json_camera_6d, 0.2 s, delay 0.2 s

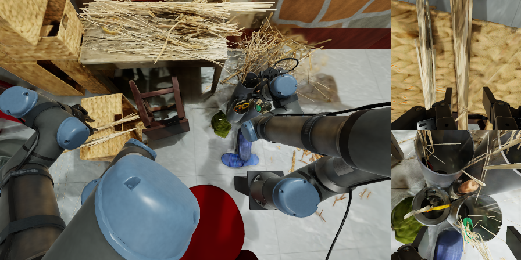R 337 -172 842, 14 -9 99, 99 -6 -15, 88. L -439 -19 698, -4 17 99, -35 -93 14, 37. Camera 1183, 1 -24 -97
{"right": {"position": [0.337, -0.172, 0.842], "rotation": [-0.077, -0.994, -0.078, 0.987, -0.065, -0.149], "gripper": 0.088}, "left": {"position": [-0.439, -0.019, 0.698], "rotation": [-0.937, 0.337, -0.090, -0.348, -0.927, 0.143], "gripper": 0.037}}

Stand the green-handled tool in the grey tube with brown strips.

{"right": {"position": [0.352, -0.129, 0.877], "rotation": [-0.087, -0.995, -0.049, 0.981, -0.077, -0.179], "gripper": 0.088}, "left": {"position": [-0.439, -0.019, 0.698], "rotation": [-0.937, 0.337, -0.090, -0.347, -0.927, 0.143], "gripper": 0.036}}
